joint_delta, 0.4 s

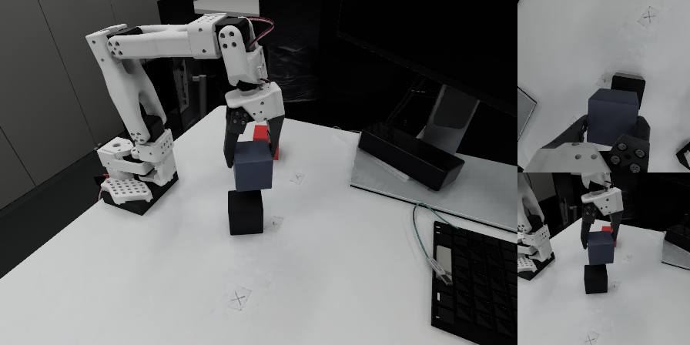R joints -8 -12 7 83 -150, 191 24 116, 20 3 -98, -80 -57 -18, 50. Camera 326 -288 353, -31 72 -62, 92 39 -1

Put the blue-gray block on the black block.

R539477533485501490
